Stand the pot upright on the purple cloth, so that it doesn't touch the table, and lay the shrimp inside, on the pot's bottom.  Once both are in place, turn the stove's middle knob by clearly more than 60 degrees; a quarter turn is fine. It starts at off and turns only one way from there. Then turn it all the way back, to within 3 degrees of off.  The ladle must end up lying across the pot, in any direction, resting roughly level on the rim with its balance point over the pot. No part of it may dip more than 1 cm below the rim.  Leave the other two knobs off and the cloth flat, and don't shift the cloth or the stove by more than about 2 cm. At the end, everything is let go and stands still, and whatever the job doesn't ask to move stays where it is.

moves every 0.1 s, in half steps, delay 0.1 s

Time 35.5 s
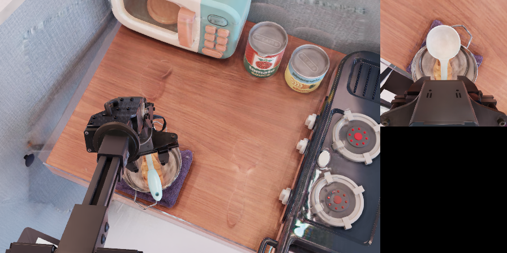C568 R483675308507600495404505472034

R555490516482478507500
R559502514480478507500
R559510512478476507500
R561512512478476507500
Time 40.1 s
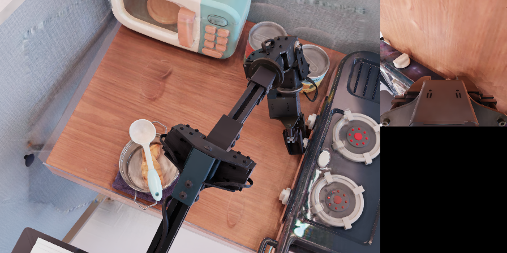C568 R543687315520573435472441425034

hold
hold
R500502500502500500494
R500500500500498500494
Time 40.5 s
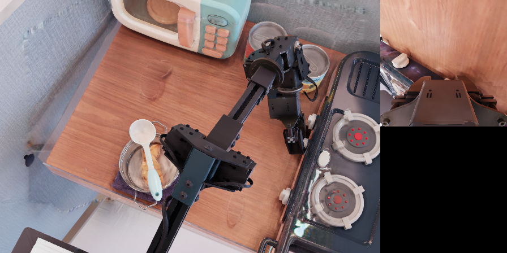C568 R544687316520574436472442424032

R500498500500500500488
R500498502500500500488
R500500502502500500488
R500500500500500500494
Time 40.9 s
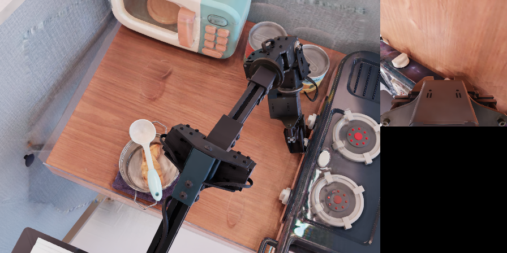C568 R543687315520574435472441424026

R500500502500498500494
R500500502502500500494
R500500500500500500504
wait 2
R498496502514502497500
R496492504529504492500
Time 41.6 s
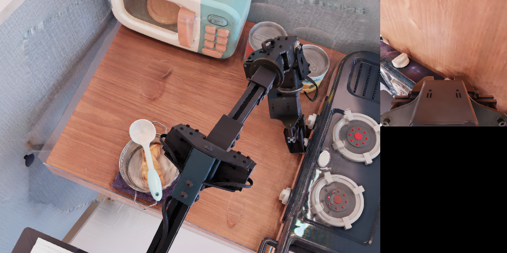C568 R544687315521574436472442423026

R498492502533502488500
R498494502533500488500
R498496500533502486500
R498498498535502486500
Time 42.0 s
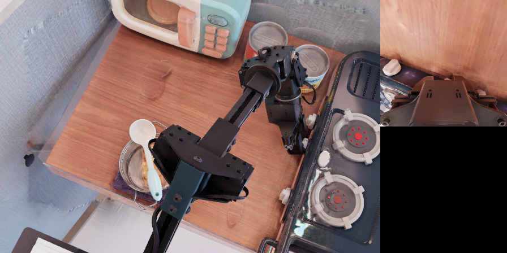C568 R544688316528584453468463413026

R502494500535500484500
R504494498533498484500
R502494498533498484500
R500496498535500486500
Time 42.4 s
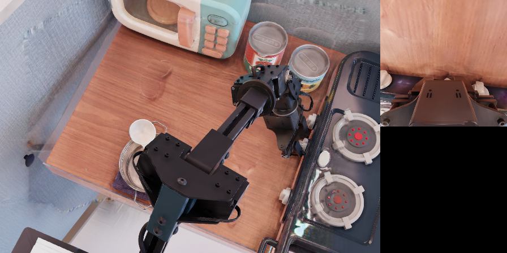C568 R544688316538590479465493407026

R498498498535500486500
R498498498535500486500
R498496498533500486500
R498498498533500486500
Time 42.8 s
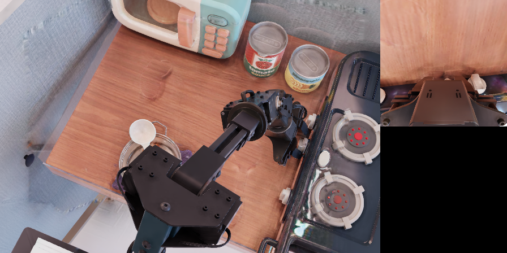C568 R544688317548588503466522409026

R496500498533500488500
R496498496533500488500
R496500496533500488500
R496500496533500488500
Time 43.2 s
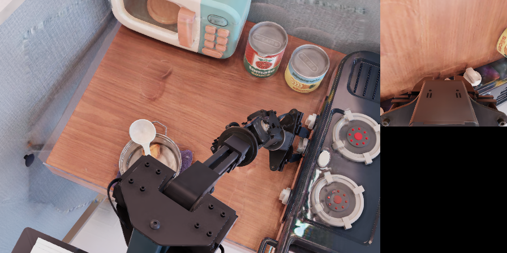C568 R544688318557578525470548418026

R498504494527500490500
R501510490525502490500
R501510490517502491500
R500506494506502494500
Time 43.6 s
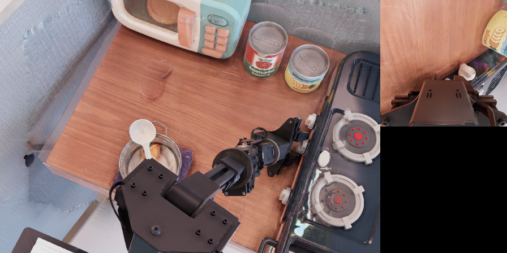C568 R544688318562568539474565428026

R500502494
R502500496
R502500496
hold
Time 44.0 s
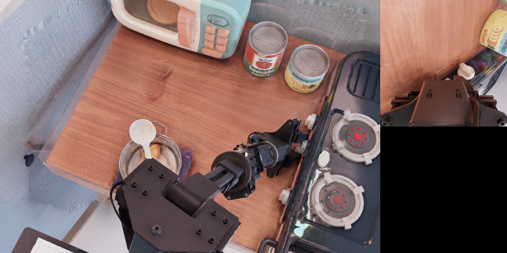C568 R544688318562567541474566430026

hold
hold
hold
hold
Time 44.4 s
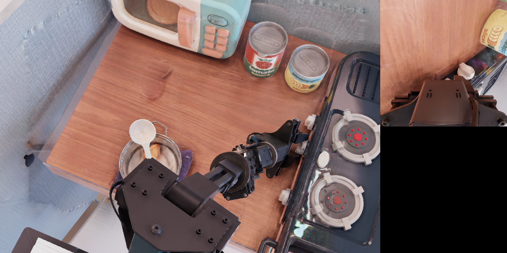C568 R544688318563566540475567430026

R497492508492498505500
R493486518481496511500
R495492514475496512500
R497502508475498510500
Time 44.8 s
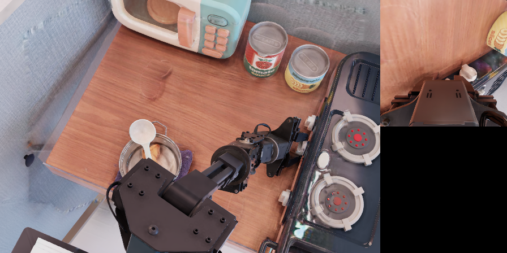C568 R544688317560573532472556422026

R498506504481500509500
R500500506479500511500
R500500504471500514500
R500500506467502514500
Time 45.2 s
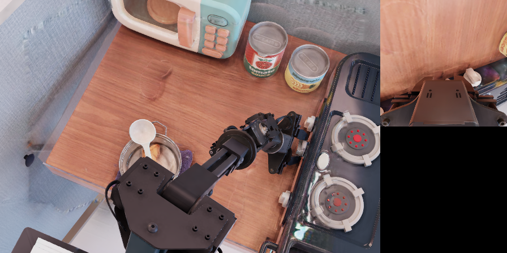C568 R544688316554583517469538413026

R499500508467502514500
R499500508469500514500
R499500508469500514500
R499500508467500514500
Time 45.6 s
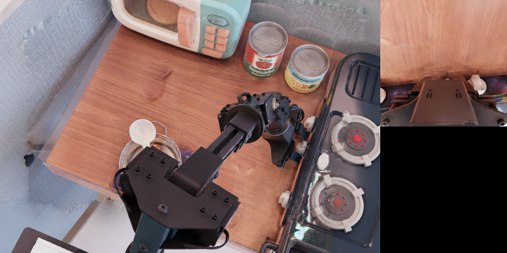C568 R543688315544590491466507406026

R499500508467500516500
R499500510469500516500
R499500510469500514500
R499500510467500514500
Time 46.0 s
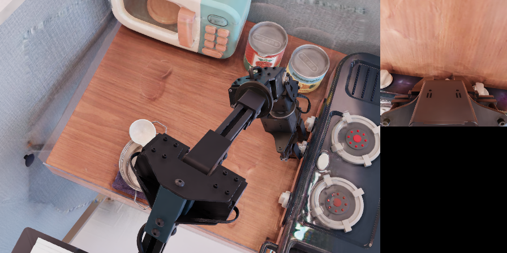C568 R543688315533588466467477408026

R501500510469500514500
R503500508467500512500
R506498506467498510500
R504500506467498512500
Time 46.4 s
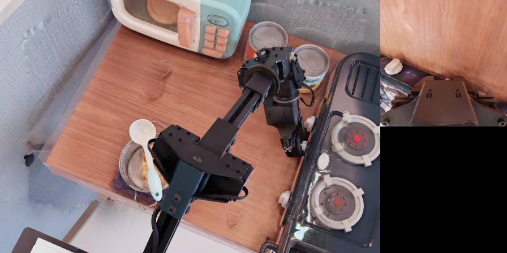C568 R543687314523579444471450418026

R501500508467498514500
R501504508482498507500
R502504506
R501500508
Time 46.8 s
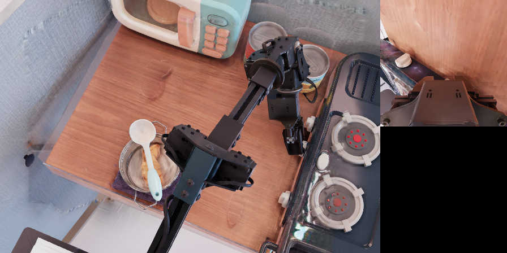C568 R543687314517571432472437427026

R503500508
R504500506
R501500508
R502500506
R500500504
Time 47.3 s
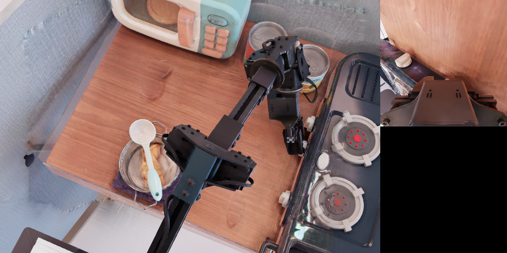C568 R543687314517571432472437427026

hold
hold
hold
R500500502500500500514
R498500502500500500509
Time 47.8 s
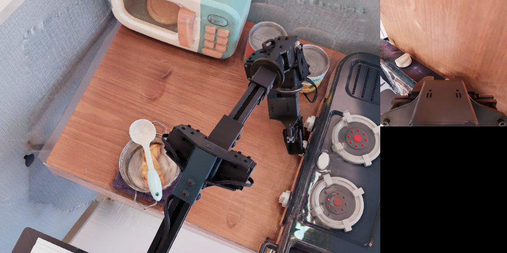C568 R543687315518571432474437427030

R498500502502502500505
hold
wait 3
R482498507506502498500
R463492518510500497500
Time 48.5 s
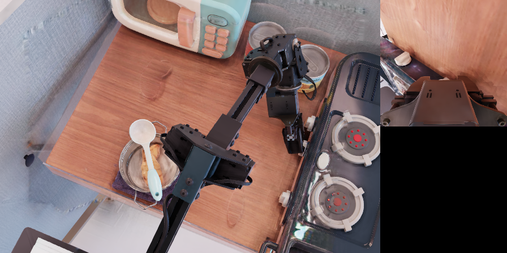C568 R543687315520571433473438427036

R455474517520500493500
R449458519531500490500
R457428507535500488500
R468412496535500486500
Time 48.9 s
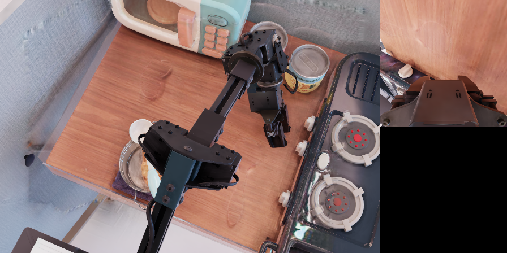C568 R535683318524579444471450418036

R482442495521500491500
R492476497508502499500
R494496500
R496504498
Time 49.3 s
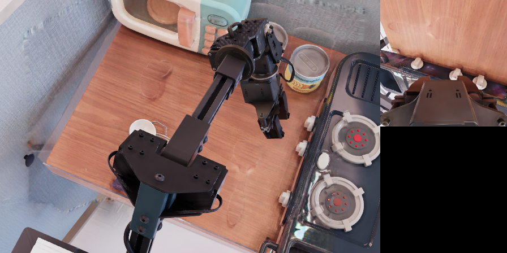C568 R533672318529585455468464412036

R496502498
R496500500
hold
hold
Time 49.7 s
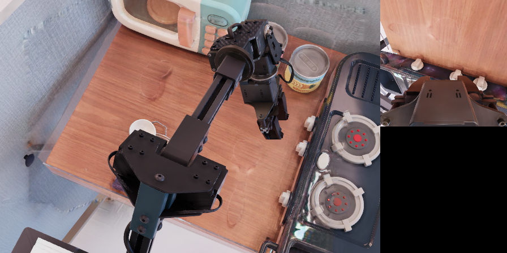C568 R532672318528585455468464412036

hold
hold
hold
hold
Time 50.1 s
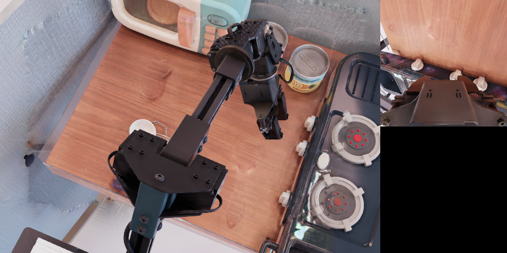C568 R532672318528585455468464412036

hold
hold
hold
hold
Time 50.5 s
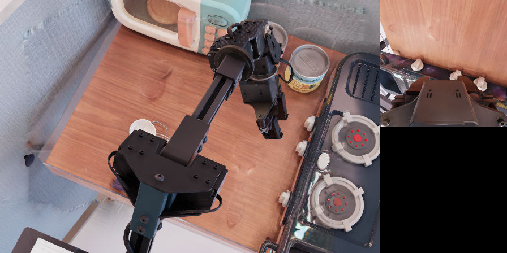C568 R532672318528585455468464412036

hold
hold
hold
hold
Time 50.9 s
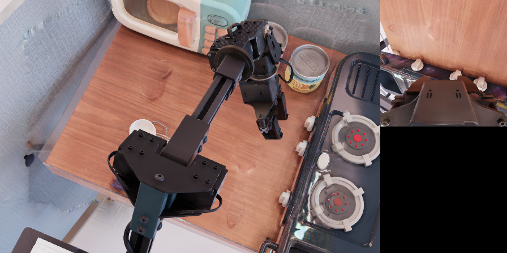C568 R532672318528585455468464412036

done
